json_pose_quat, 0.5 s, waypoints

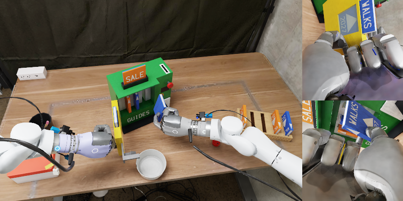R 564 -45 126, 96 18 -20, 12 -95 -28, 9, tips -57 -151 226, -55 -168 227, -30 -142 132, -9 -145 129, 10 -152 121. L 480 176 163, 83 -27 -48, -31 -95 0, 0, tips -46 170 207, -49 176 211, -24 157 120, -4 160 116, 15 165 107. Camera 35 94 876, 62 -11 -77, -18 -98 0
{"right": {"position": [0.564, -0.045, 0.126], "rotation": [0.150, -0.773, 0.039, -0.616], "gripper": 0.009, "thumb": [-0.057, -0.151, 0.226], "index": [-0.055, -0.168, 0.227], "middle": [-0.030, -0.142, 0.132], "ring": [-0.009, -0.145, 0.129], "little": [0.010, -0.152, 0.121]}, "left": {"position": [0.480, 0.176, 0.163], "rotation": [0.082, 0.850, -0.134, 0.503], "gripper": 0.000, "thumb": [-0.046, 0.170, 0.207], "index": [-0.049, 0.176, 0.211], "middle": [-0.024, 0.157, 0.120], "ring": [-0.004, 0.160, 0.116], "little": [0.015, 0.165, 0.107]}}

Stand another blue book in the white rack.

{"right": {"position": [0.588, -0.022, 0.138], "rotation": [0.126, -0.784, -0.110, -0.597], "gripper": 0.000}, "left": {"position": [0.477, 0.179, 0.158], "rotation": [0.079, 0.853, -0.134, 0.498], "thumb": [-0.047, 0.169, 0.208], "little": [0.015, 0.166, 0.107]}}
